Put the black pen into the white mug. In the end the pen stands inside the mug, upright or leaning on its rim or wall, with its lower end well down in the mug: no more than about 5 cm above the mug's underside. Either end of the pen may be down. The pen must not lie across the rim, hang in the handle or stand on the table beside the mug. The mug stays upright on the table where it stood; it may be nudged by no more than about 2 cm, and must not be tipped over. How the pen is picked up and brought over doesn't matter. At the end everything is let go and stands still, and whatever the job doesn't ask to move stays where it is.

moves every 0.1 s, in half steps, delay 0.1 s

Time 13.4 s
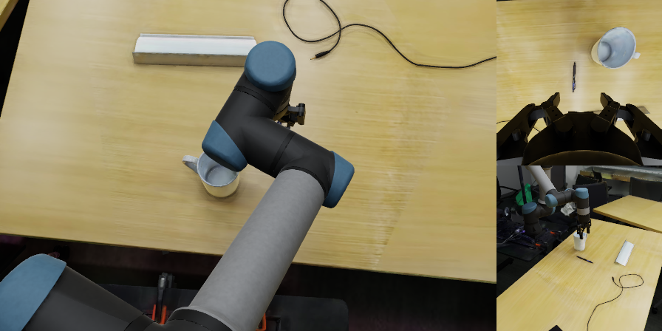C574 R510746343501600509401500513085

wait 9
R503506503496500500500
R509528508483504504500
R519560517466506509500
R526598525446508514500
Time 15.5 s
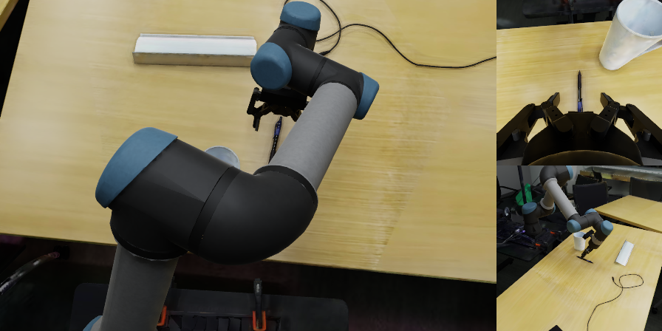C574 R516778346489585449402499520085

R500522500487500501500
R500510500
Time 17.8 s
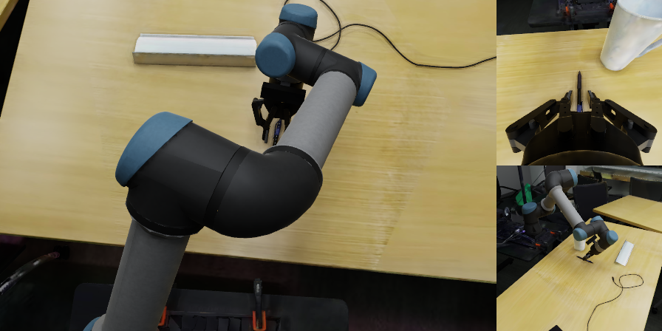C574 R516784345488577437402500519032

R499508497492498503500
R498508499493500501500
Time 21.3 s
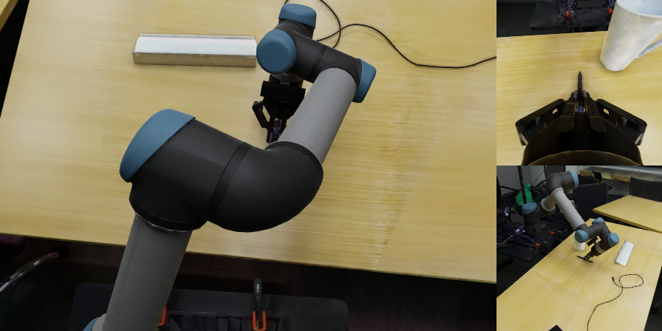C574 R515784345487575435402500519010

R491400496543500492490
R482380490552500490490
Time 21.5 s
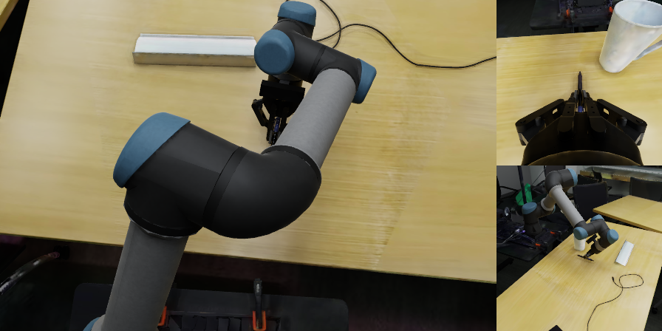C574 R515781345488578438402500519010

R478370486559500489490
R467366481564500488490
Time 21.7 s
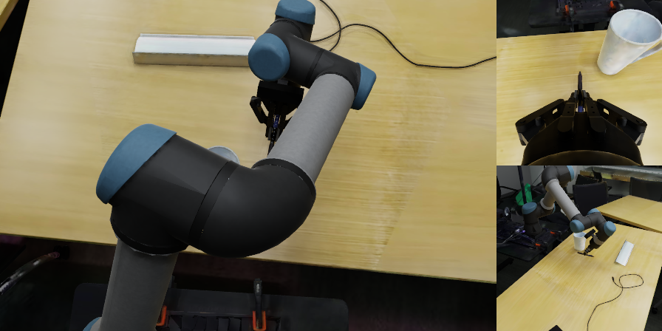C574 R514773345490584447402500519010

R460366476564500488490
R451368472566500487490
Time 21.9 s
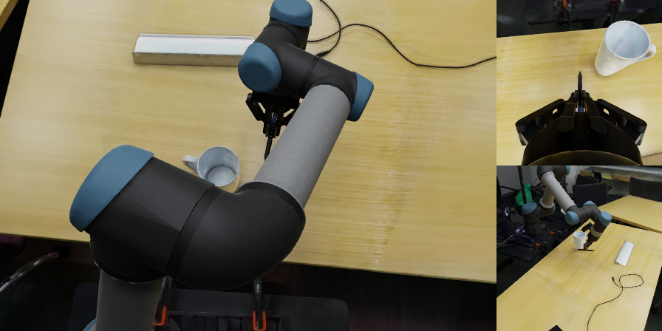C574 R513765344492591459402500519010

R444372467566500487490
R438376462566500487490
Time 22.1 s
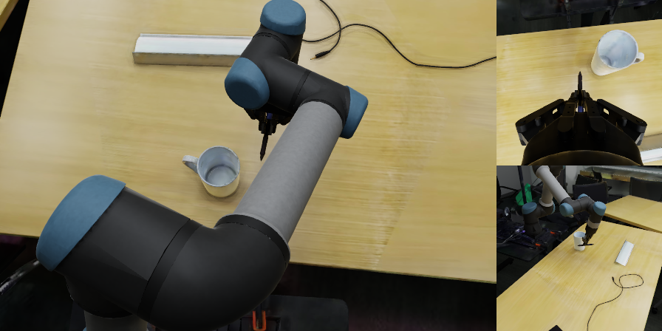C574 R510757343495596472402500519010

R432380460566500487490
R426386455564500488490
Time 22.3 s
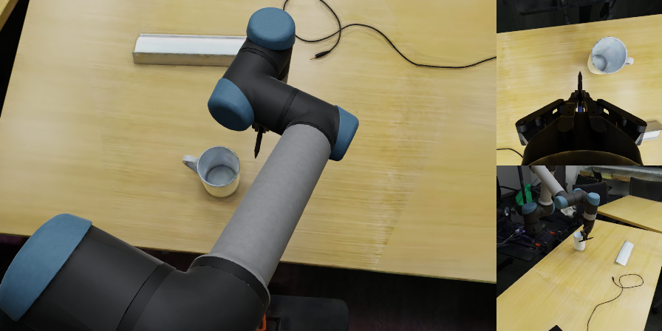C574 R506749341498599485402500519010

R420390454564500488490
R413396449564500488490
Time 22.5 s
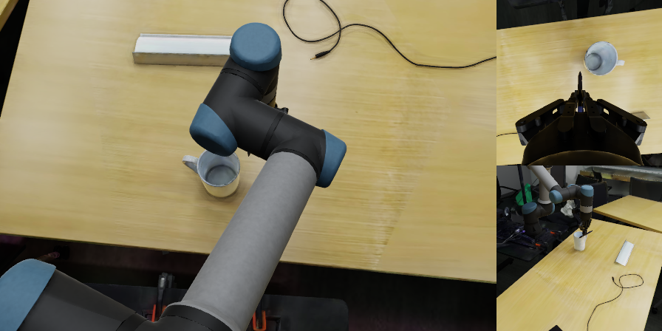C574 R502742339500600499402500519010

R407400447566500489490
R413414449559500489490
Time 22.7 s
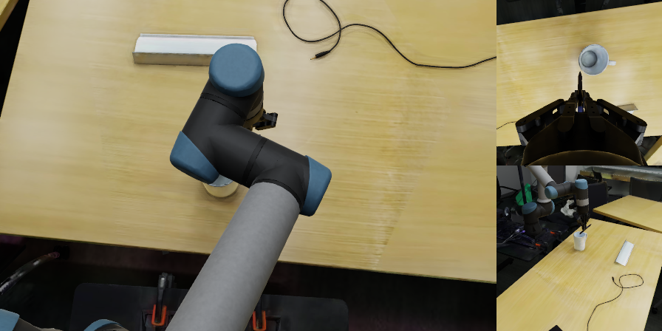C574 R497735336503599513402500519010

R420426454552500490490
R443450466538500493490
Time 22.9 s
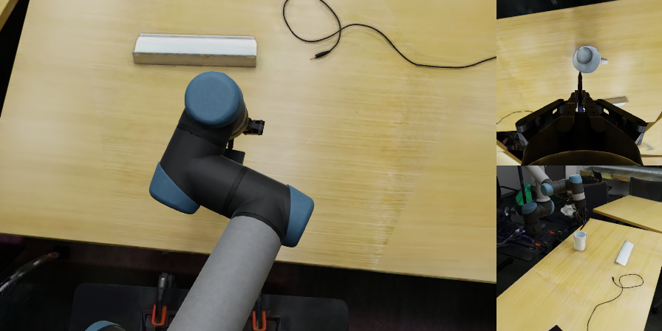C574 R492729333505597526402500519010

R462470477524500495490
R480486487513500499490
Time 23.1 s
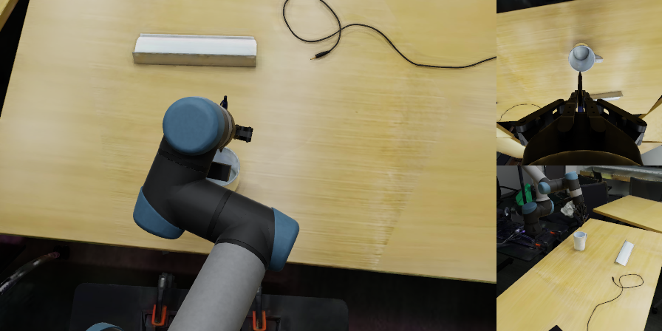C574 R488725331507594534402500519010

R488496493
R493500497
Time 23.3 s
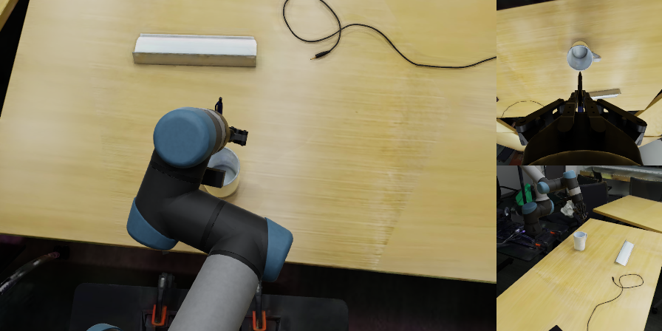C574 R486724330508592538402500519010

R496502498
R498504499
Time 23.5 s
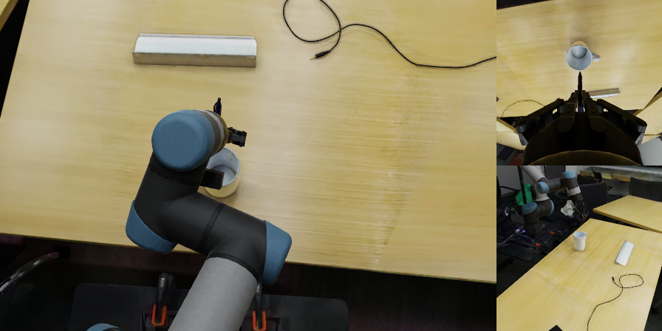C574 R486724330508592539402500519010

hold
hold
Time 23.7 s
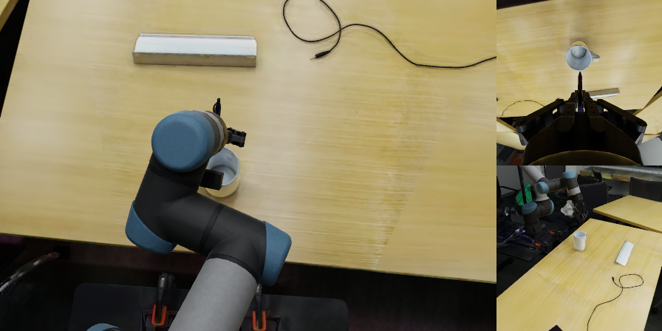C574 R486724329507592539402500519010

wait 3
R502512496
R501524494498500499490
R500534491
R500542489496500498490
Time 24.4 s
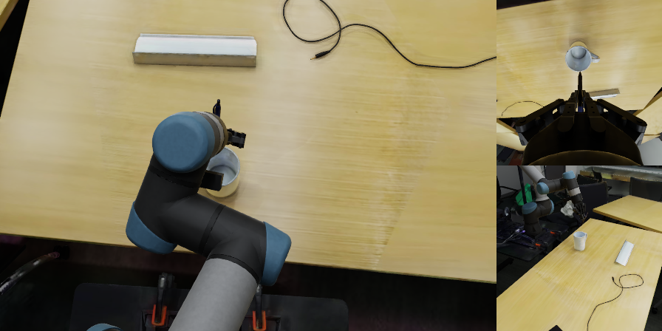C574 R486725329507592538402500519010

R501544487
R499546487496500500490
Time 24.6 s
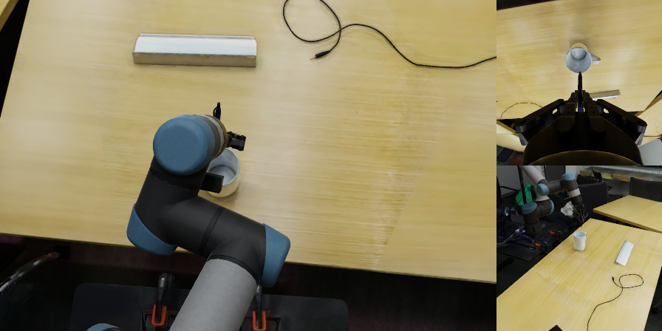C574 R486728329507592538402500519010

R499548487
R500538489
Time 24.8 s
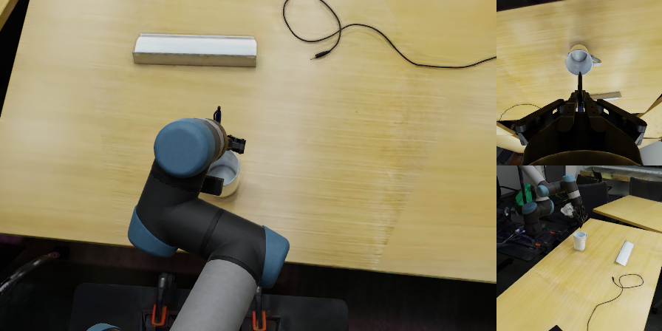C574 R486730328507593537402500519010

R500538489496500500490
R500540489
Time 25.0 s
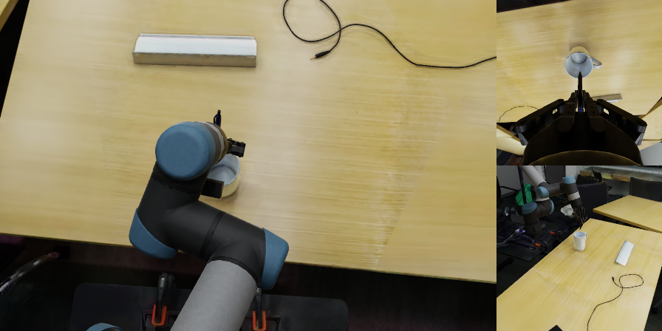C574 R485733327507593536402500519010

R500542489
R500546489
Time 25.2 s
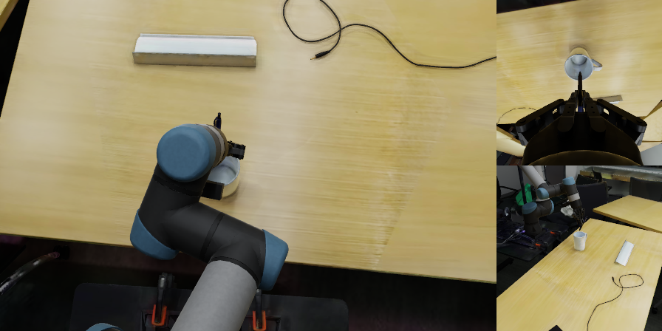C574 R485735327507593536402500519010

R500548489
R500548489
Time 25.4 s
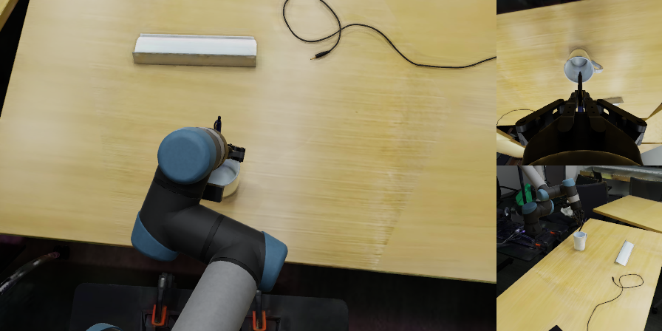C574 R485738326507593535402500519010

R502548490
R501538492498500499490
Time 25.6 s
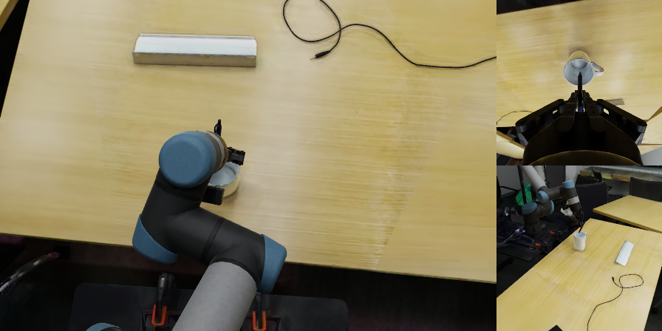C574 R485741325507593535402500519010

R501540492
R501540494
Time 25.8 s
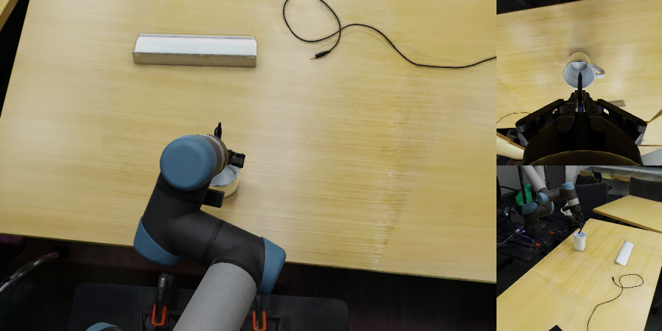C574 R485743325507593535402500519010

R501544494
R501546494
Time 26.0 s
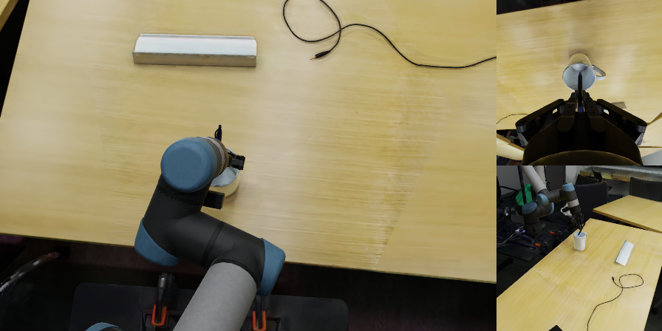C574 R485746324507594534402500519010

R501544494
R501542494
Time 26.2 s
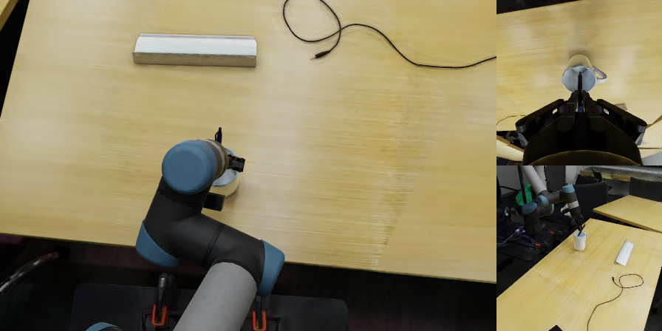C574 R485749324507594534402500519010

R501538494
R502536494
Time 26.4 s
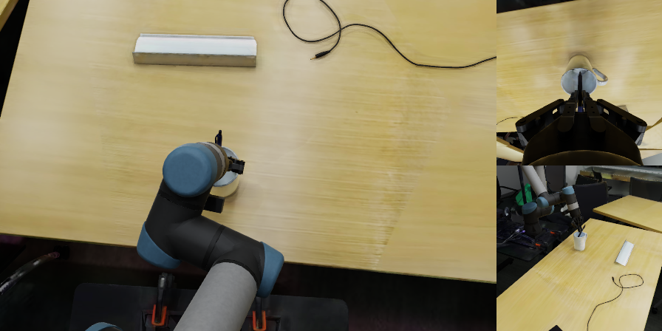C574 R485751324507594534402500519010

R502532494
R502528494
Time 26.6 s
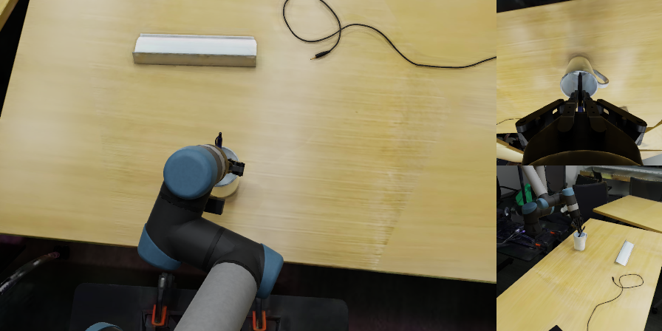C574 R485753323507594534402500519010

R502526496
R502524496
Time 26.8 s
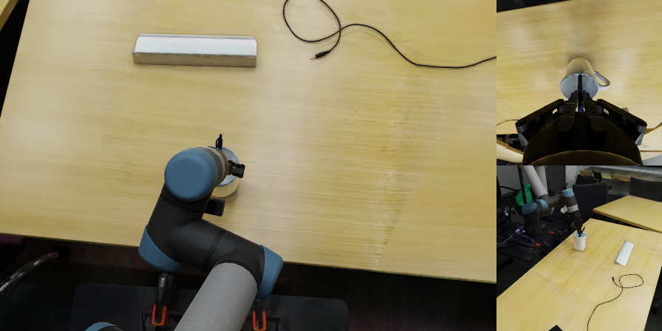C574 R485755323507594534402500519010

R501522498
R501520498
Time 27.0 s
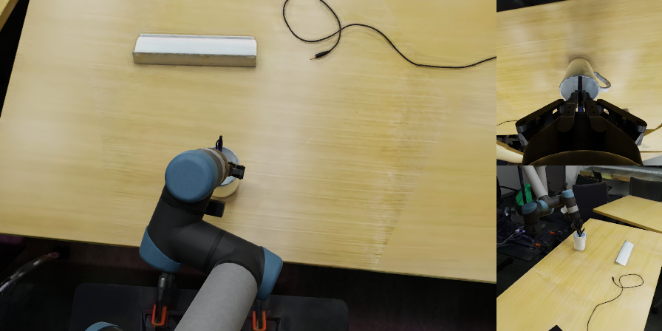C574 R485757323507594534402500519010

R501518498
R501516498
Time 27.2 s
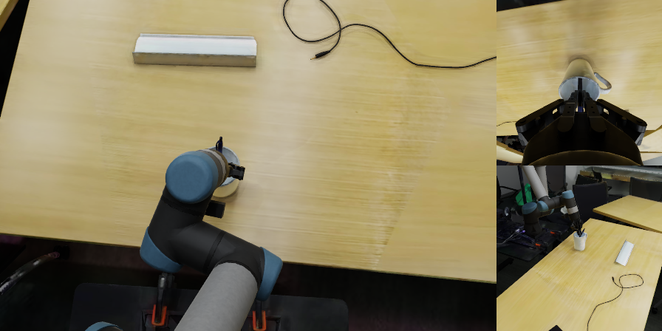C574 R485758323507594534402500519010

R501514498
R501512498
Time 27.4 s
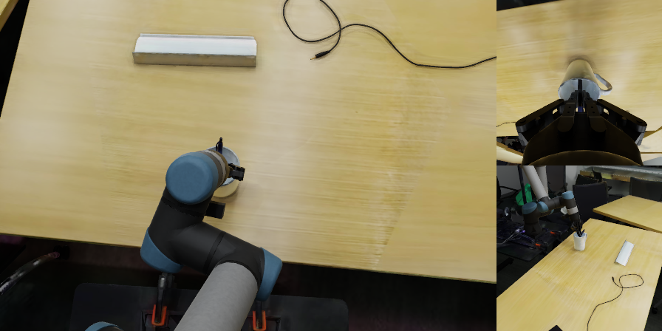C574 R485759323507594534402500519010

R501512498
R503510499
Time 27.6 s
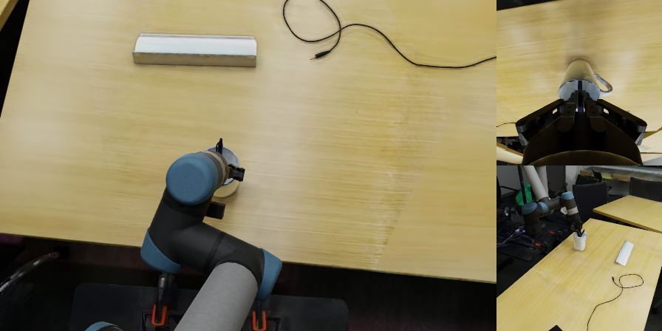C574 R485760323507594534402500519010

R503510499
R503508499
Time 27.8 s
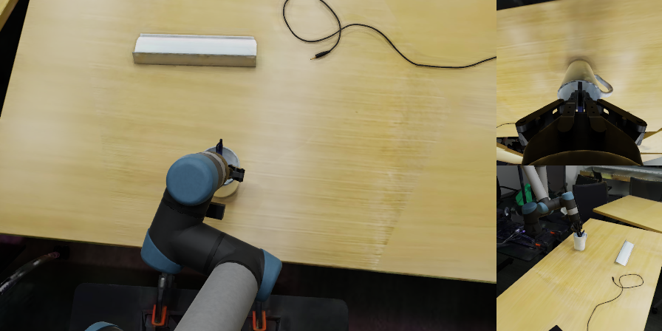C574 R485760323507594534402500519010

R501508498
R501508498
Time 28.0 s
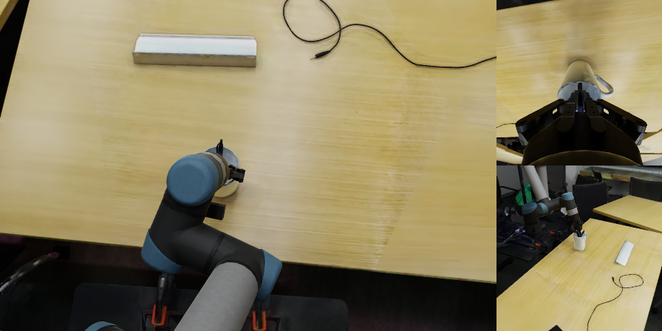C574 R485761323507594534402501519010

R501508498
R501508498
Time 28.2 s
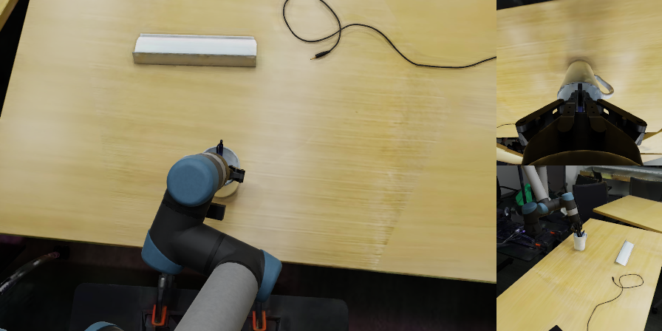C574 R485761322507594534402501519010

R500508500
R500508500
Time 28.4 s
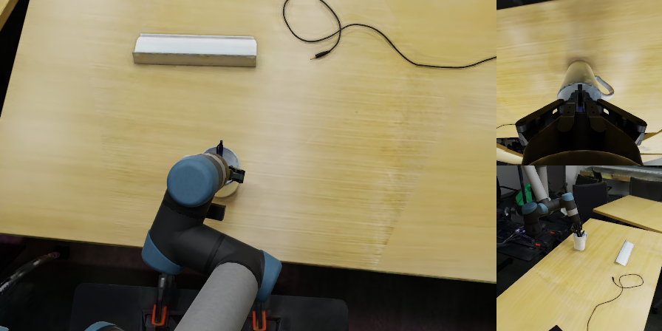C574 R485762322507594534402501519010

R502508501
R500508500
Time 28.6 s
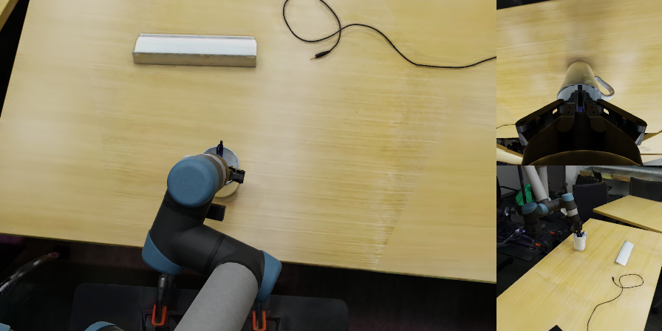C574 R485762322507594534402501519010

R500506500
hold
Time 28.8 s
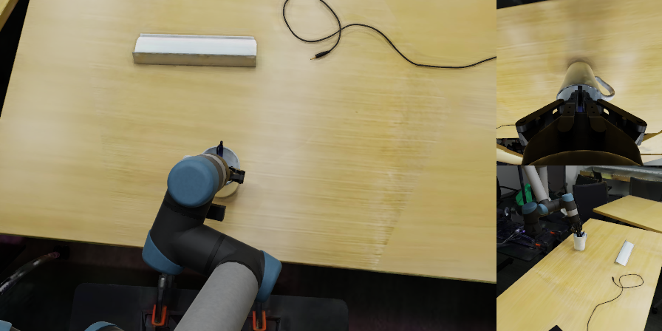C574 R485763322507594534402501519010

hold
hold
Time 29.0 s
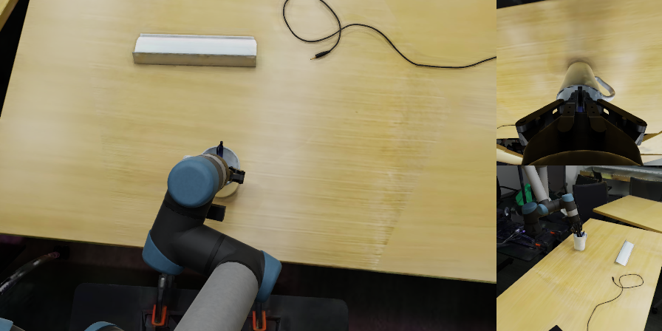C574 R485763322507594534402501519010

hold
hold
R500500500500500500515
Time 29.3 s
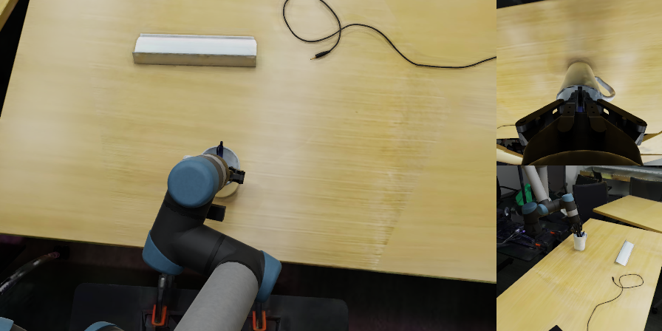C574 R485763322507594534402501519010

R500500500500500500515
R501500498500500500515
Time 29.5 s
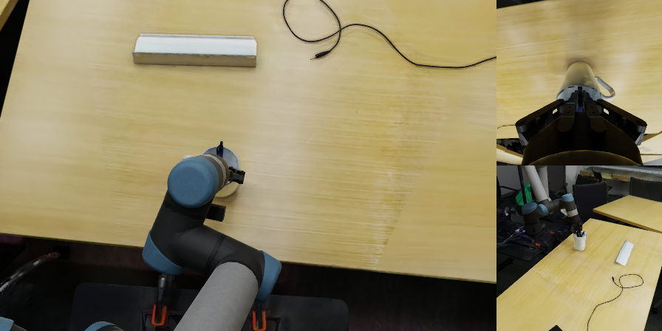C574 R485763322507594534402501519010

R500500500500500500515
R500500500500500500510
